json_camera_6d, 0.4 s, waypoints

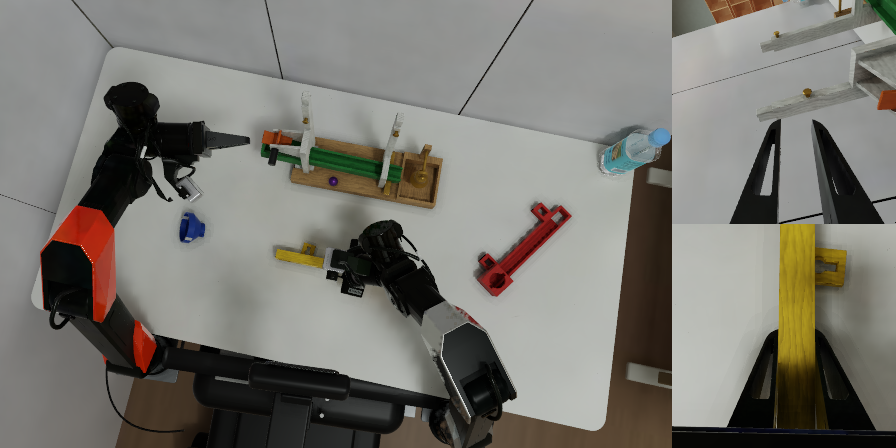R -3 88 1032, -70 -2 72, 20 -96 17, 19. L -158 -144 845, 99 0 12, -12 -7 99, 21. Camera 1047, 1 -18 -98
{"right": {"position": [-0.003, 0.088, 1.032], "rotation": [-0.689, -0.267, -0.674, 0.204, -0.964, 0.173], "gripper": 0.019}, "left": {"position": [-0.158, -0.144, 0.845], "rotation": [-0.003, 0.998, 0.069, -0.116, -0.069, 0.991], "gripper": 0.021}}

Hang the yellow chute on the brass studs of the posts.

{"right": {"position": [-0.003, 0.078, 0.992], "rotation": [-0.695, -0.233, -0.680, 0.196, -0.972, 0.132], "gripper": 0.000}, "left": {"position": [-0.158, -0.144, 0.845], "rotation": [-0.003, 0.998, 0.068, -0.115, -0.068, 0.991], "gripper": 0.022}}
